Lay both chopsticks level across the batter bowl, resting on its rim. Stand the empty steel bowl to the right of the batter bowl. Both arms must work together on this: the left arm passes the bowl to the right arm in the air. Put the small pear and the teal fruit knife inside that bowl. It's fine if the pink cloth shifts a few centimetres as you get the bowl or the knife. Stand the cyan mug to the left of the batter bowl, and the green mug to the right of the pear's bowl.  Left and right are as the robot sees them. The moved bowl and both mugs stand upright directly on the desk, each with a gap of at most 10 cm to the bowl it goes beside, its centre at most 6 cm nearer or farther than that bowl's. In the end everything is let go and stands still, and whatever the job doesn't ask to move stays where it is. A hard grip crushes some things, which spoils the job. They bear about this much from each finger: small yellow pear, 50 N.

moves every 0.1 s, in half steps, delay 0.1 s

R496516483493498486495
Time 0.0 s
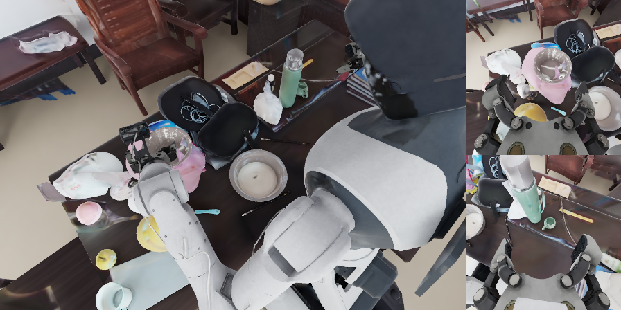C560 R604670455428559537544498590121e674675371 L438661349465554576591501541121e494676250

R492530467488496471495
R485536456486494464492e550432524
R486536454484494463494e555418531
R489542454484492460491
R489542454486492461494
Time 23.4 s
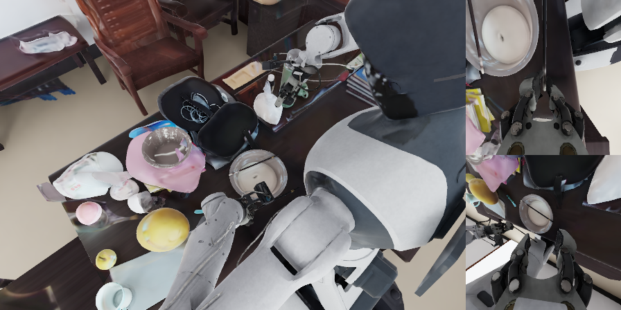C560 R541674402459589480558542570050e642595416 L516720318540587530545510411005e476628231

L505494504
L505496504
L500498503
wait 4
L492500528
L486502554
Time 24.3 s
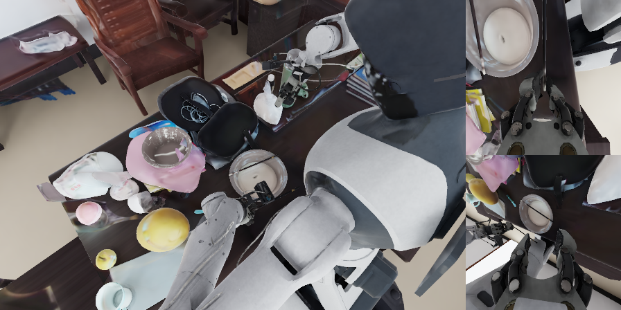C560 R541674402459589480558542570050e642595416 L516720320540587529544510411005e476632233

L481502571
L480502572
L480504570
L483506559e489544546
L491506542e486516538
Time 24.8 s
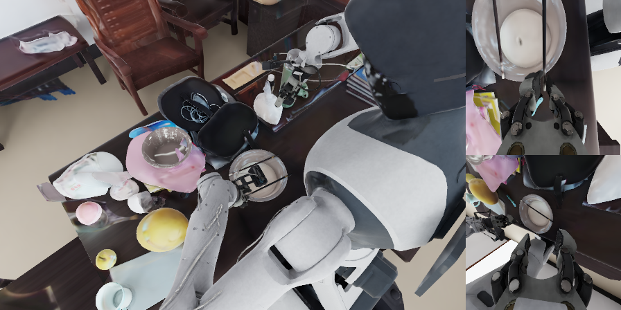C560 R541674402459589480558542570050e642595416 L511720335540586530544511411005e477648239

L492516525
L496524517
L497526513
L498522509e491498516
L498518506e487490515
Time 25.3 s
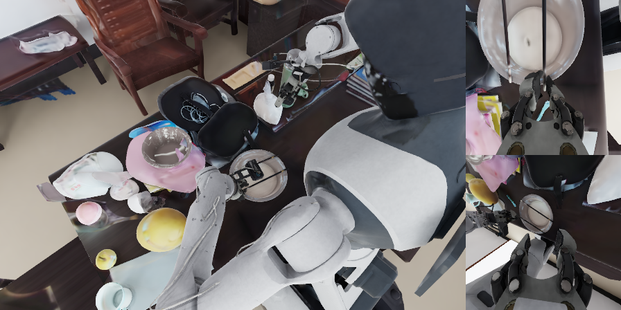C560 R541674402459589480558542570050e642595416 L510725342541586531545511411005e475653246

L496516499
L498514499
L501516498
L501516498e491490508
L503516497e489486509
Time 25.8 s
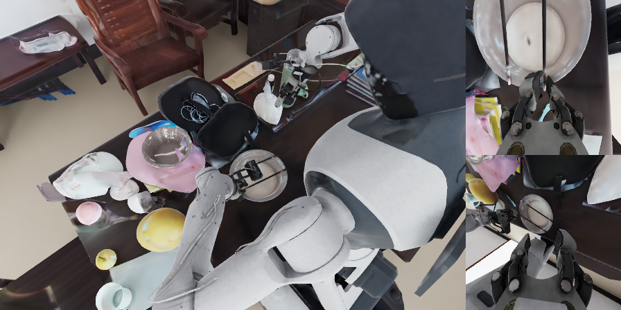C560 R541674402459589480558542570050e642595416 L510728342541586531545511411005e474652248

L497510495
L498506496
L498504496
L498502499
hold
hold
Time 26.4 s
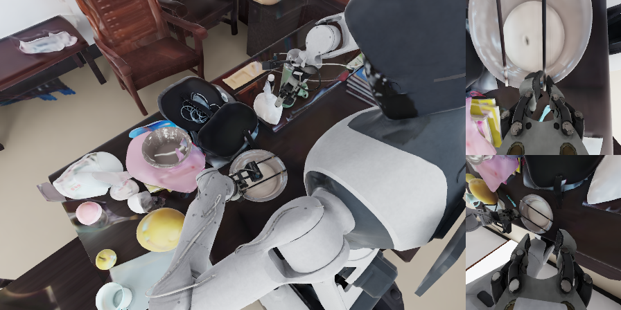C560 R541674402459589480558542570050e642595416 L509729342540586531544511411005e473650248

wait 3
L501500498500500500520
L501500498500500500520
L500500500500500500516
hold
hold
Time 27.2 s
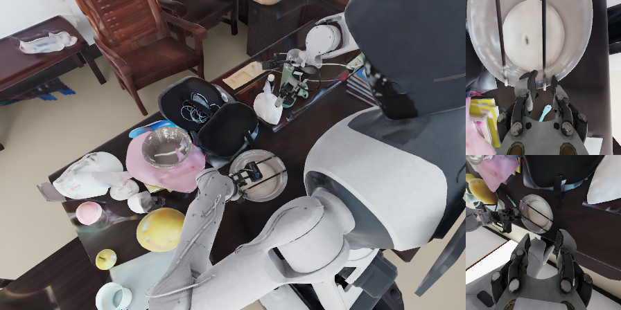C560 R541674402459589480558542570050e642595416 L509729342540586530544511411024e472650248

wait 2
L495472496
L492444494
L474432499500488497500
L463436503500476494500
L454450505501466493500
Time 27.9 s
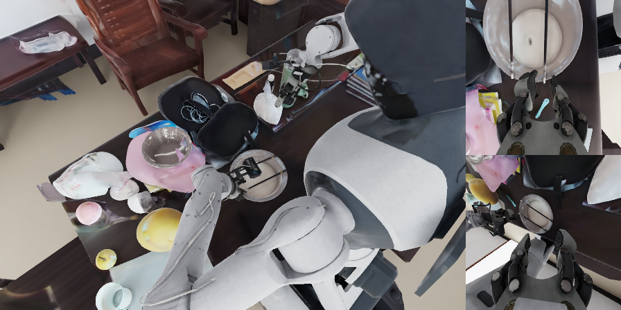C560 R541674402459589480558542570050e642595416 L506718341540585533553508415024e471644245

L457460508499464492500
L455470506498464490500
L457472508498464490500
L455472506498462490500
L454474505498462490500
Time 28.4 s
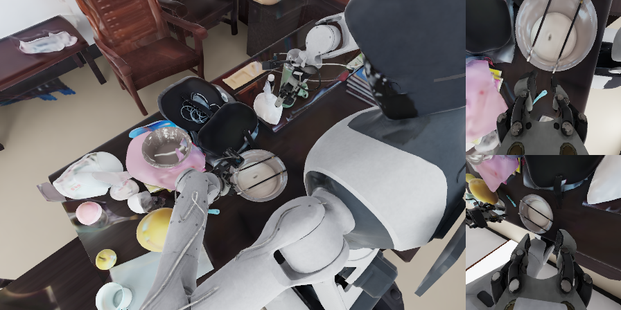C560 R541674402459589480558542570050e642595416 L495709343535582545578500438024e472634239

L455474506498464490500
L456474505498464490500
L455476506498462490500
L455476506498462490500
L456476505498464490500
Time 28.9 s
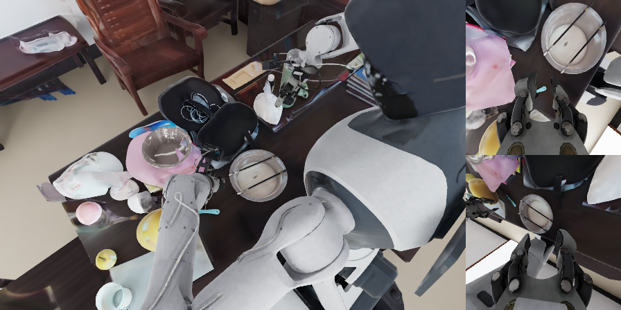C560 R541674402459589480558542570050e642595416 L486704345528580553593491465024e472628236

L455476506498464490500
L454478508498462490500
L452480507498462490500
L454482505498464490506
L455482506498464490506
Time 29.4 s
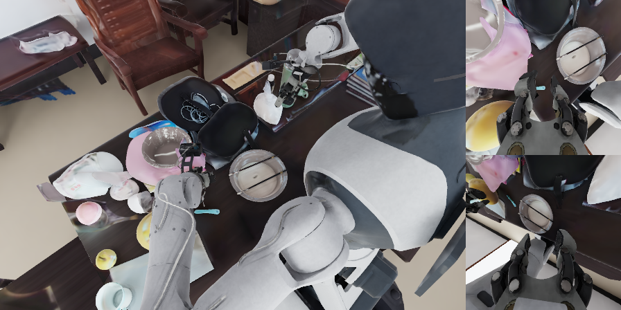C560 R541674402459589480558542570050e642595416 L474699346516579559598480502026e473624234

L455482506499462489506
L454482508499462489500
L452484507498464490505
L454484508499464492500
L457486508499464492506
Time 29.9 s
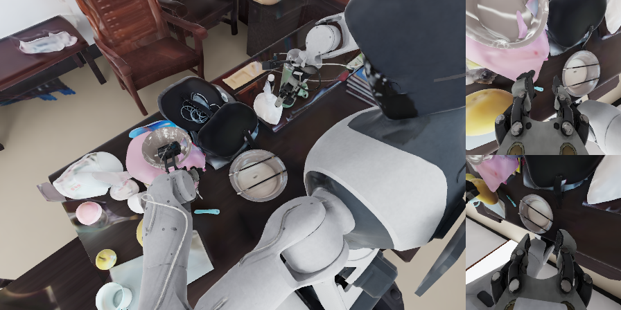C560 R541674402459589480558542570050e642595416 L464696347504580560590471532034e474623234

L457488508499464489500
L455490509499462489507
L453490509499462492505
L455490509501464490507
L455490509499464489505
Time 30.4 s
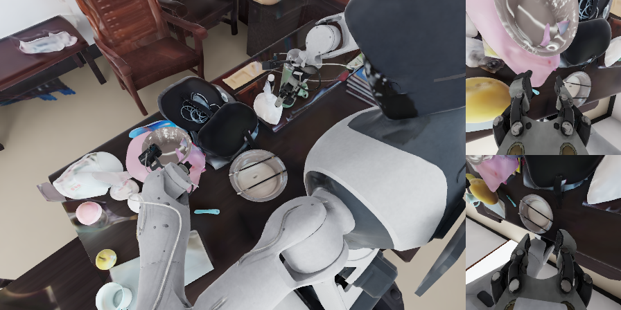C560 R541674402459589480558542570050e642595416 L453694348492581558571464561043e473625235

L455490509499464489508
L457488510501464490505
L472492508501478496500
L475492508501482496505
L472494505500476494505
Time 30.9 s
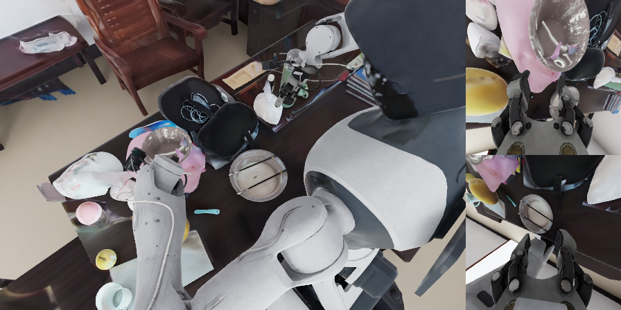C560 R541674402459589480558542570050e642595416 L443693349483584552547460579052e471630239

L471492507500478494500
L485494505501488496500
L485494505503490497505
L483496504500488497505
L483496504500488497500
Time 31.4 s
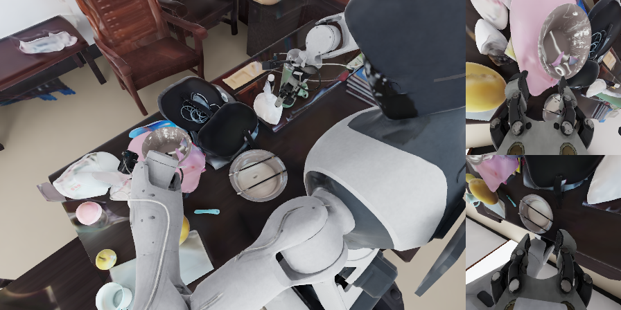C560 R541674402459589480558542570050e642595416 L439692349479585549535459584058e470632241

L485494505500488497500
L485494503500488497500
L485494505503488497500
L488494505501492498500
L495498503
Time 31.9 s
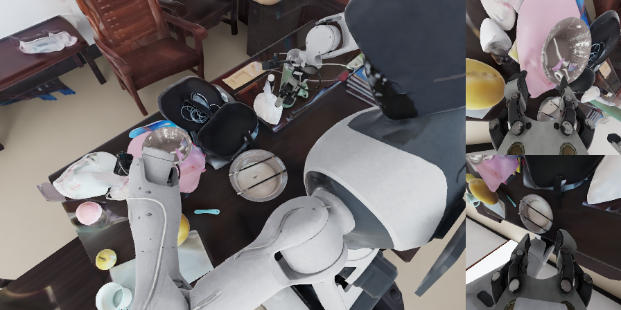C560 R541674402459589480558542570050e642595416 L436692350477585547525459588060e469635243

hold
hold
hold
L491522511500500503493
L486546522500500503493
L487560528500500500493
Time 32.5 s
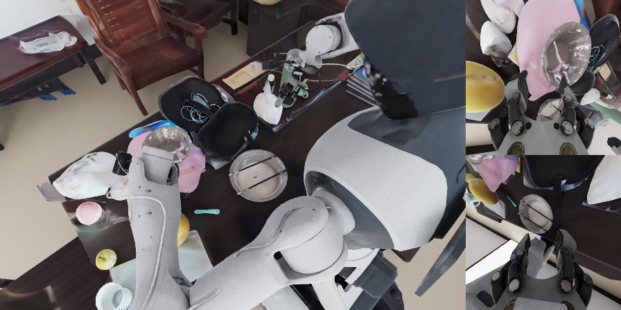C560 R541674402459589480558542570050e642595416 L433695352475585547525459588054e469637246

L488554526
L492536519
L494526516
L493524515
L494524513
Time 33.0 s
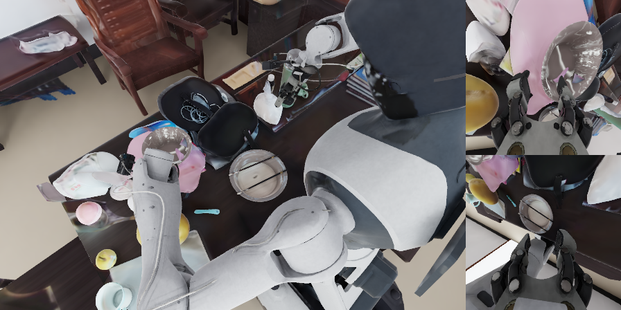C560 R541674402459589480558542570050e642595416 L431705357476585546524459588051e468643251

L495518512
L495514509e494496513
L496510507e494492508
L496508505
L496508505
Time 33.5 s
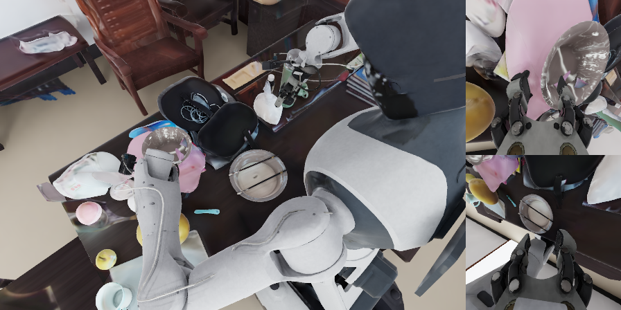C560 R541674402459589480558542570050e642595416 L430709359476585546524459588051e468644254

L496510507
L496510507
L498506506
L500502503
hold
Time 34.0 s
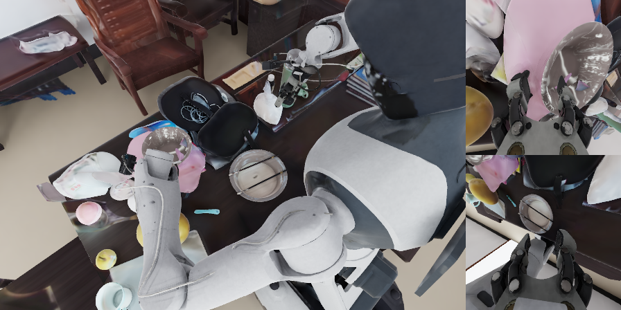C560 R541674402459589480558542570050e642595416 L429711360476585546524459588051e468645255

L500500503499500502460
L500500503499500502460
L502500501500500500462
L500500500500500500481
L500500500500500500494
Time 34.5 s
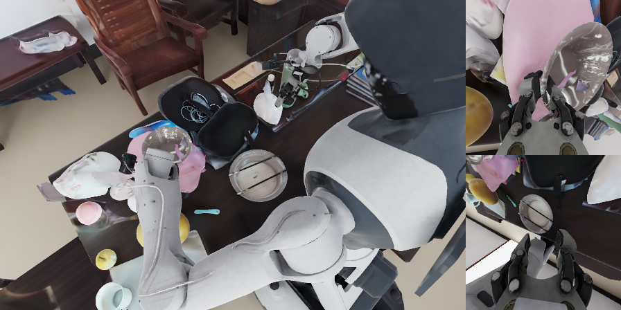C560 R541674402459589480558542570050e642595416 L429711360475585546524459588007e468645256

L498500499500500500494
L498500499500500500494
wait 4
L501474498
L501446498
L508428499
L513424500
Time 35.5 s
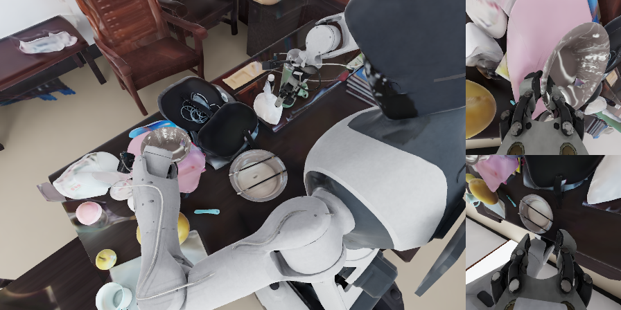C560 R541674402459589480558542570050e642595416 L430704359475586545524460589007e467643254

L534438503503508500495
L549448507502512501495
L562468514502516501495
L567480517503520500495
L568490519503522500495
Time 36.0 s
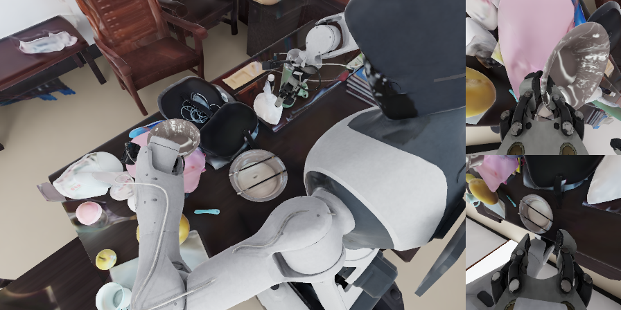C560 R541674402459589480558542570050e642595416 L442694360481586548533460586007e467639251

L568496519502522501495
L570496520500522500495
L571496521501522498495
L571494521503522500495e495492509
L570496520503522500495e494492510
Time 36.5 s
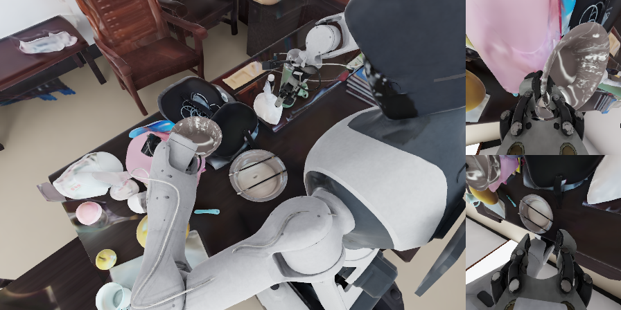C560 R541674402459589480558542570050e642595416 L459694364490586551547459578007e466639252

L570496520501522498495
L570496520501522498495
L572496520503524500495
L572496520502524501495
L572496520500522500495
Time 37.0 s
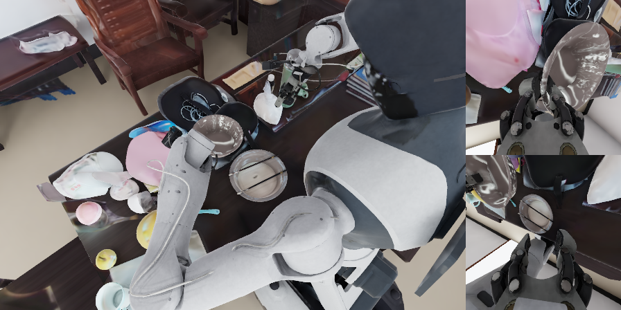C560 R541674402459589480558542570050e642595416 L475695368500586551561459568007e465639256

L572496520501522498495
L570496520503522500495
L571496519503522500495
L567496517501520498495
L558496515501518498495
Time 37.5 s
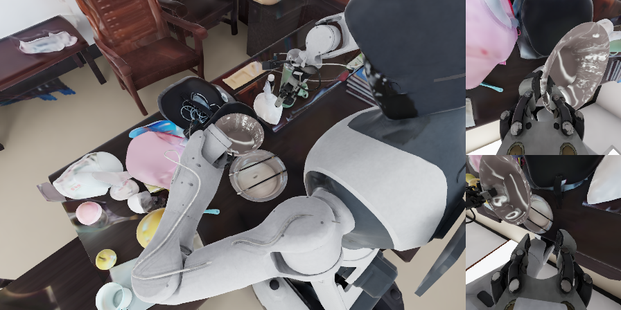C560 R541674402459589480558542570050e642595416 L492695371510586550571458556007e465641262

L546494513503516500495
L529494509502510501495
L523496509502508501495
L525496508501508498495
L526496506501508498495
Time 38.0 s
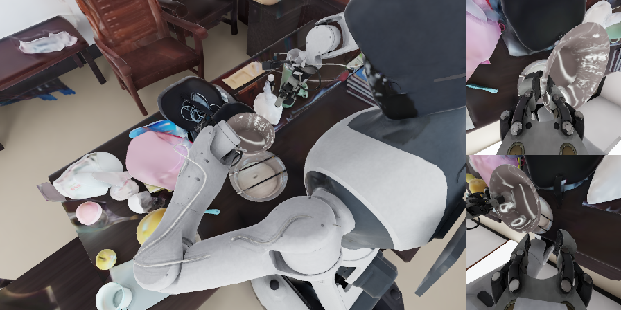C560 R541674402459589480558542570050e642595416 L499695373515586550576458550007e464642267

L520496507
L518496507502504501495e495490512
L516496506502506501495e495488512
L516496506500506500495
L517496504501506498495
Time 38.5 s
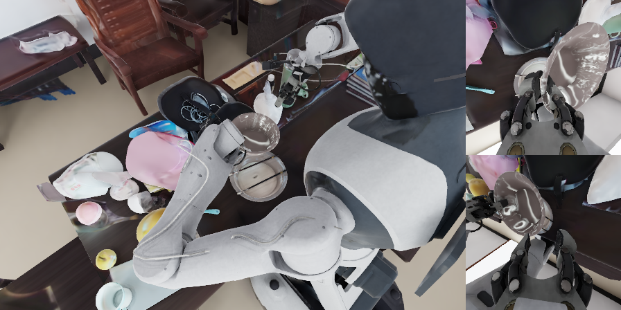C560 R541674402459589480558542570050e642595416 L503695374516586549578458547007e464641269

L512496505
L507496504
L506496502
L504496501
L504496501
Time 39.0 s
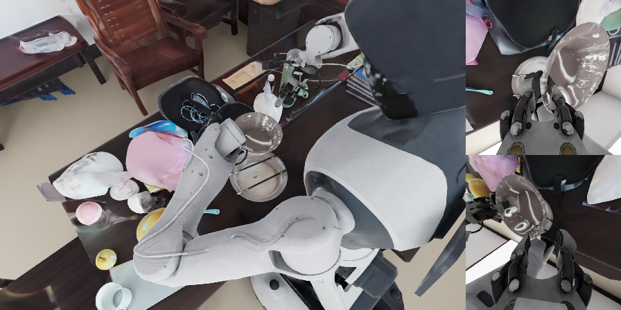C560 R541674402459589480558542570050e641595416 L505695375518585549578458546007e464641270

L503498503
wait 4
R491526495499500502500
R479554490497500503500
R479568485
R482564484497498500500
R486544488
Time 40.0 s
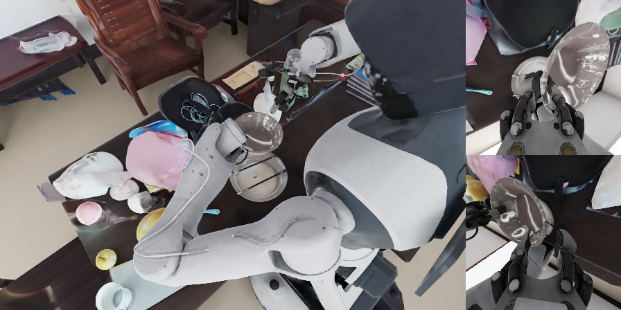C560 R537683400457588479557544569050e637598418 L505695375518585549578458546007e464642270

R489536491
R487532494
R487530491
R488522492
R490518494
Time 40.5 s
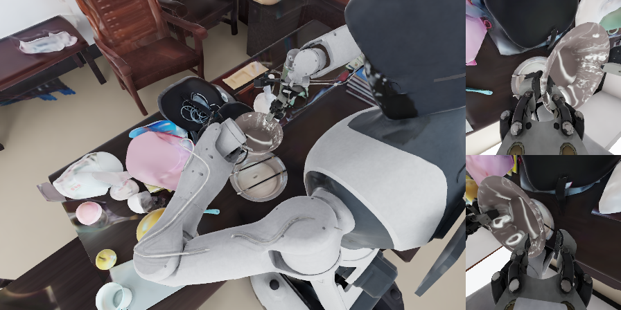C560 R534692399458588479557544569050e631601420 L505695375518585549578458545007e464642270

R493512496
R495510496
R494510498
R493510496
R493510496
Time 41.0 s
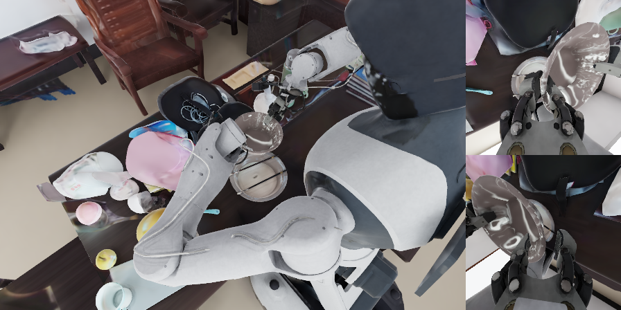C560 R533695398458588478557544569050e628602421 L505695375518585549578458545007e464642270

R493510496
R495508496
R497504497
hold
R498500499499500502460
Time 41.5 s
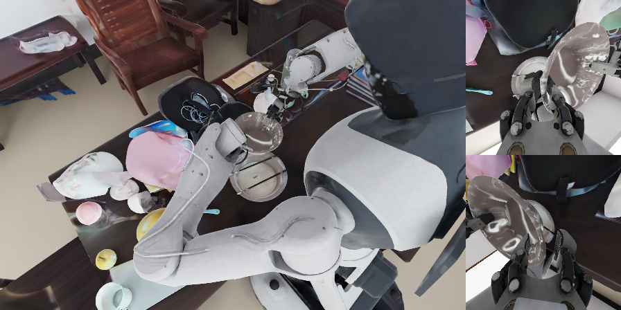C560 R532696397458588478557544569050e627602421 L505695375518585549578458545007e464642270

R498500499499500502460
R499500502500500500463
R499500502500500500483
R500500503500502500494
R500500503500502500494
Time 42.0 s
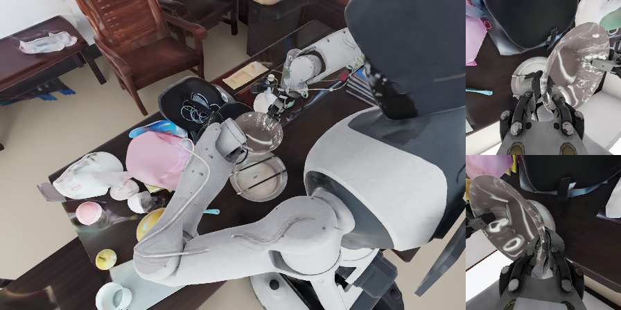C560 R532696397457588478557545569007e627603421 L505694375518585549578457545007e464642270

R502500501500500500494
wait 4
L501500498500500500540
L501500498500500500540
L500500500500500500531
L500500500500500500511
hold
hold
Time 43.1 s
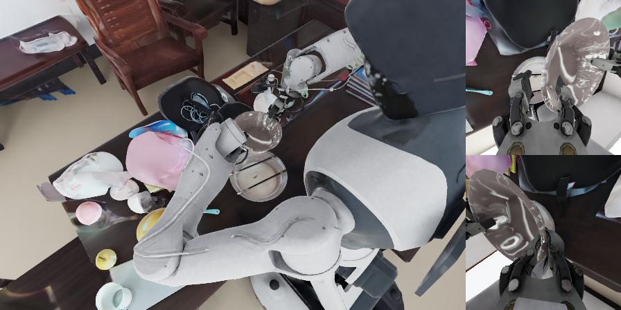C560 R532697397457588478557545569006e627603421 L505694375518585549578458545045e464641269

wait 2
L496476486
L492452472
L483442467
L480444465500498503500
R526510506 L471468457500494506500
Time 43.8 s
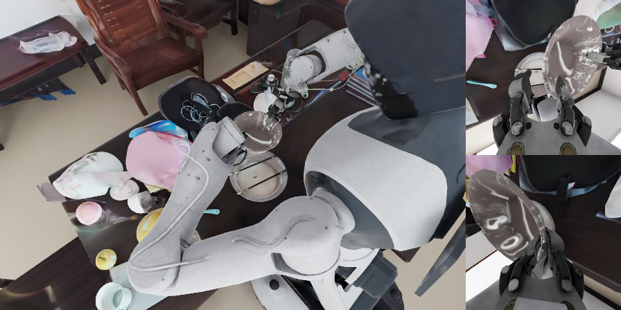C560 R532696397457588478557545569006e628603421 L503686369517586549578458546045e463637264

R552520513 L465490452502492507500
R571528519500502497495 L463520450499490507500
R571526519 L467536453498490506500
R569524517 L468544454498490506500
R569524517 L467546456498490506500
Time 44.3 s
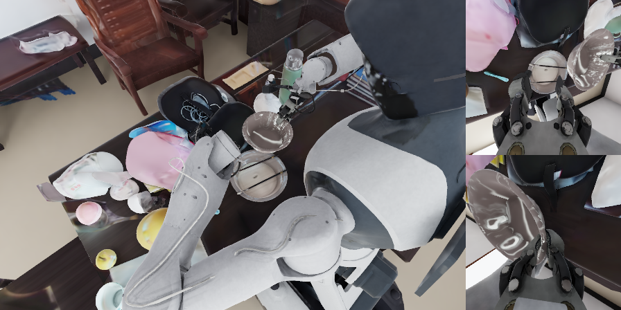C560 R545701401458588479556544570006e639605421 L494688358508586550577462552045e466631250

R568524516500502497495 L467544456498490506500
R568524516 L467546456496488507500
R568526516 L468546454496488507500
R568526516 L471546454496488507500
R565530513 L471548454497484510500
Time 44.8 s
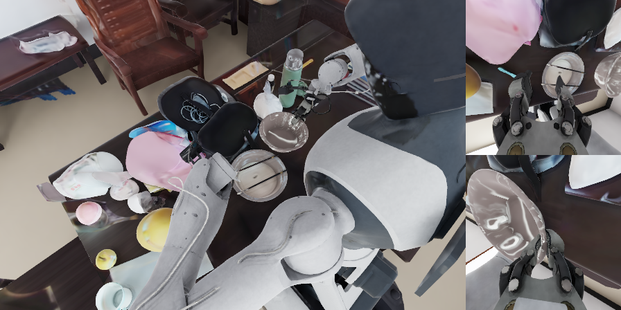C560 R562708406459589479557542571006e654609417 L484698348497587549573468560045e470628241

R563532512500504500495 L475550455497482510500
R562538511e564548468 L482554453495478512500
R557542507e560552467 L485554453494474516500
R549550505 L497552458494474516500
R544556504 L506550465496472517500
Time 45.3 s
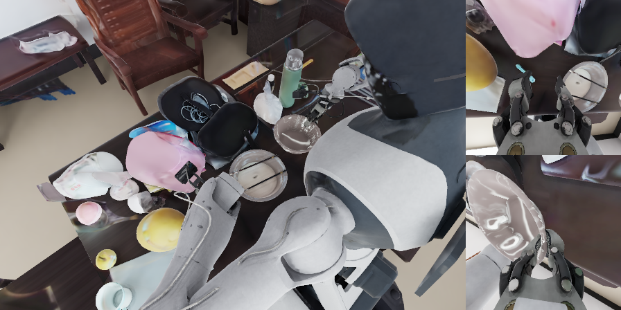C560 R578718409459589480557542571006e668619410 L476710336471585544561481577045e471628239

R540564500 L513546472496472517505
R536570494 L509538474492470519505
R524548494 L496520480492478522500e453482604
R522542493 L492526469489476525500e464504604
R515540497 L492526472491476523500e477526591
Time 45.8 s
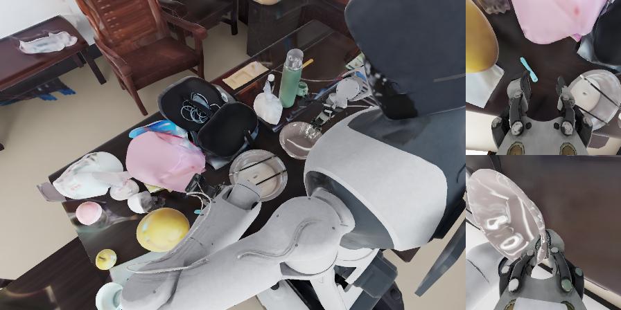C560 R584730409458589480557543570006e668622411 L478718332454582535546488588049e465630254

R520540496 L503524481493480518500e489534575
R512532495 L512526486495482515500
R505526497 L510526488497480513500
R505522497 L512524489497482510500
R505514497 L493502502497494513500e524394718
